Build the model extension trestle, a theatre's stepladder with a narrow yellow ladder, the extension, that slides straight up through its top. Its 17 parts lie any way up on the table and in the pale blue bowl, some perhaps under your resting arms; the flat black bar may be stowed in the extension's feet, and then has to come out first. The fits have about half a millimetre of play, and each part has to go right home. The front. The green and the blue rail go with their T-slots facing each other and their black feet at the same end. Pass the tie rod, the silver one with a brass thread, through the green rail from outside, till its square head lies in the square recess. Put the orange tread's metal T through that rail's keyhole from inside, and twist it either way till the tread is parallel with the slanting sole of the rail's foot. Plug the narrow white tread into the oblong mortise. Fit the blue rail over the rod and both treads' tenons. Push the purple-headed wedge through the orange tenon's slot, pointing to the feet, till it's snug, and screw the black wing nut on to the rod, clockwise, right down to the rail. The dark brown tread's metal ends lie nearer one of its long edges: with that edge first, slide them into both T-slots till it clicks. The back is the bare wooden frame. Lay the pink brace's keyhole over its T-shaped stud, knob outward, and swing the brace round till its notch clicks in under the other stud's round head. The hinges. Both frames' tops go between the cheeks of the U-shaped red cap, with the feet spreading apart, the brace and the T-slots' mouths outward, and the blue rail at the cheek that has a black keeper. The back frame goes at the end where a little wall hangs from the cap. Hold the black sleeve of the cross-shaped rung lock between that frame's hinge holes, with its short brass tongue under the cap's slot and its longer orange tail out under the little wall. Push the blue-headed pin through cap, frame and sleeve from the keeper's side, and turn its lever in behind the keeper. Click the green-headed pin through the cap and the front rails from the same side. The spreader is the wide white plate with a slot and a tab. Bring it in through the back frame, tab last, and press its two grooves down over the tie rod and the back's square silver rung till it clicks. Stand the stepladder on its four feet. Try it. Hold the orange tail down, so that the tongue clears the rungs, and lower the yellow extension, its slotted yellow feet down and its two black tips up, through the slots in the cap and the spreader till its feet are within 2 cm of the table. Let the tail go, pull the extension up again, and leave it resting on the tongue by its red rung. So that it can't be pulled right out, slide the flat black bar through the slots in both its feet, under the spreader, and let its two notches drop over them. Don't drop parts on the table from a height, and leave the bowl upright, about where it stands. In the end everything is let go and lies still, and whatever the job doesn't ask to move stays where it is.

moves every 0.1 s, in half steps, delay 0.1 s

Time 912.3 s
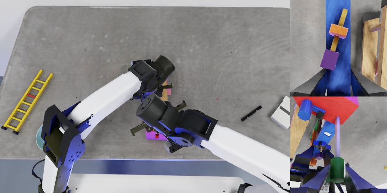C566 R502657309475583549412502453016 L500683335500596529600498508026

R491490507 L490502503502500506490
R493496506504500505490 L491502505502500506490
R493504506504500505490 L490500503502500506490
R491510507504500505490 L490502503502500506490
